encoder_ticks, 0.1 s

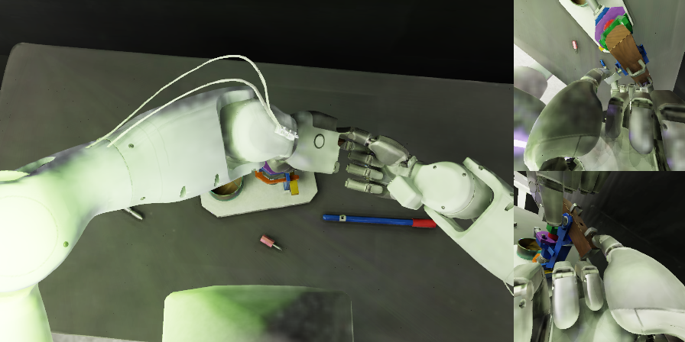R joints 64 -60 7 92 37 -2 -24, 488 -132 198, 35 91 21, 4 -24 97, 25, tips -50 -74 198, -48 -108 198, -29 -73 101, -9 -77 96, 10 -85 87. L joints 123 -9 -43 83 -98 -6 25, 435 -80 212, 20 1 -98, 16 -99 2, 14, tips -41 85 192, -42 107 192, -23 80 98, -2 81 92, 15 86 84. Camera 175 2 1053, 28 0 -96, 0 -100 0
2781,1362,2130,3100,2470,2025,1776,25,-50,-74,198,-48,-108,198,-29,-73,101,-9,-77,96,10,-85,87,3445,1943,1561,2995,932,1980,2333,14,-41,85,192,-42,107,192,-23,80,98,-2,81,92,15,86,84

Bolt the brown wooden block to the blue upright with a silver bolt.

2781,1362,2130,3100,2470,2025,1776,0,-50,-74,198,-48,-108,198,-29,-73,101,-9,-77,96,10,-85,87,3443,1944,1561,2989,931,1977,2336,0,-41,85,192,-42,107,192,-23,80,98,-2,81,92,15,86,84
